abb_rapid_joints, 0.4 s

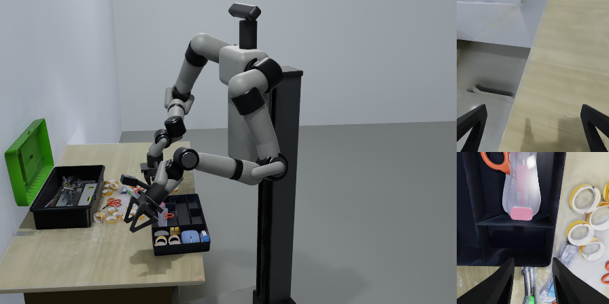R joints -20 38 -69 -125 -51 81 -72, 351 -71 86, 2 0 -100, 98 -17 1, 35. L joints 20 20 6 -135 4 62 -2, 512 271 148, 74 11 -67, -2 -98 -18, 89. Torso joints 680. Base. Camera 751 1572 836, -36 -87 -34, -92 38 0
T_ROB_R: MoveAbsJ [-19.8,38.3,-69.2,-125.0,-50.7,81.3,-71.6], vmax, fine, tool0;
T_ROB_R: g_MoveTo 35.1;
T_ROB_L: MoveAbsJ [20.5,20.2,5.6,-135.2,3.9,62.5,-1.5], vmax, fine, tool0;
T_ROB_L: g_MoveTo 89.1;
Set_torso [680.0];
Set_base [0.0,0.0,0.0];

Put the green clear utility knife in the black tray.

T_ROB_R: MoveAbsJ [-14.0,51.0,-62.1,-133.3,-48.1,73.9,-69.0], vmax, fine, tool0;
T_ROB_R: g_MoveTo 36.1;
Set_base [-0.1,-0.1,0.0];
